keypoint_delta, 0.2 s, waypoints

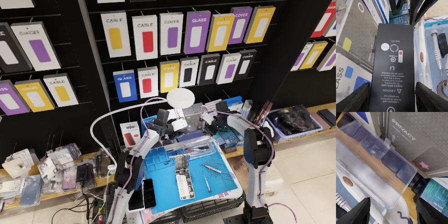R 225 914 699, -44 84 32, 54 -4 84, 46. L 76 876 666, 70 58 40, 31 26 -91, 47. Camera 1000, 0 74 68, 100 0 0

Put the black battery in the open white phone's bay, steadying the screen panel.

R504474501482490472454479501 L500500500497498509503502491
